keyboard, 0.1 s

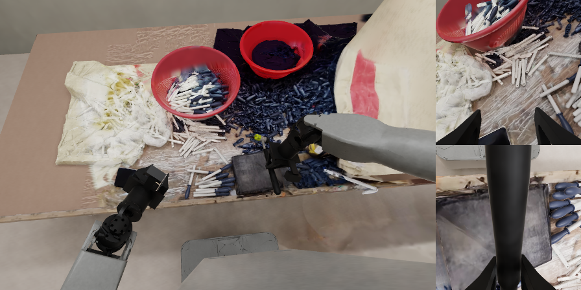R 185 725 244, -35 91 -23, -93 -36 1, 22. L -178 616 188, 24 53 81, 81 35 -47, 50. Base. Head -6 66. Camera 841, 0 91 41, 100 0 0

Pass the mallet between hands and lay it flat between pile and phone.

R> a7 r4 s1 k2 e2 j3 x22 L> d7 f3 w3 i1 e4 l1
